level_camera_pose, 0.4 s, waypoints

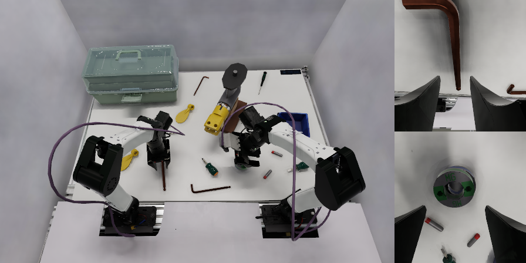R 175 867 382, -35 94 -1, -2 0 100, 81. L -172 906 359, 0 100 -4, 99 1 13, 41. Camera 946, -2 87 50, 100 2 0
R544717346465594499498500600081 L457726340500600496599501513041

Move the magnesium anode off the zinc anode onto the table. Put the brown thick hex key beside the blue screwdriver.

R543723345465594500498500600081 L457731341500600498599500514040
